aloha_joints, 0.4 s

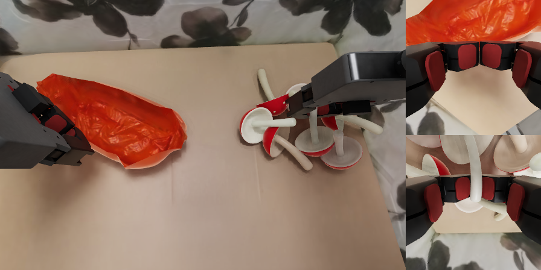R joints -132 -114 -99 81 -152 -49 -7, 538 -288 63, 20 0 -98, -1 100 0, 3. L joints 141 -107 -82 -77 148 42 62, 485 268 96, 20 -10 -97, -79 -60 -10, 1. Camera 278 45 638, 33 -10 -94, -5 -99 9
[2.469, -1.876, -1.426, -1.352, 2.580, 0.732, 1.086, 0.01, -2.298, -1.983, -1.729, 1.418, -2.649, -0.855, -0.118, 0.02]

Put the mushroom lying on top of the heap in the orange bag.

[2.469, -1.876, -1.426, -1.352, 2.580, 0.732, 1.086, 0.00, -2.276, -1.985, -1.726, 1.421, -2.651, -0.875, -0.115, 0.00]
